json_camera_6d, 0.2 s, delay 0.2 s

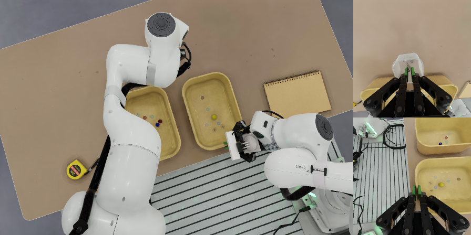R 168 86 1184, -58 18 79, -28 -96 1, 5. L -35 -177 1220, 1 13 99, 98 -21 2, 7. Camera 1251, 0 -13 -99
{"right": {"position": [0.168, 0.086, 1.184], "rotation": [-0.765, 0.218, -0.607, -0.284, -0.959, 0.014], "gripper": 0.005}, "left": {"position": [-0.035, -0.177, 1.220], "rotation": [-0.215, -0.967, 0.133, 0.977, -0.214, 0.021], "gripper": 0.007}}

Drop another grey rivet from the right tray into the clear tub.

{"right": {"position": [0.168, 0.086, 1.184], "rotation": [-0.766, 0.218, -0.605, -0.284, -0.959, 0.014], "gripper": 0.000}, "left": {"position": [-0.037, -0.177, 1.221], "rotation": [-0.216, -0.968, 0.131, 0.976, -0.215, 0.020], "gripper": 0.000}}
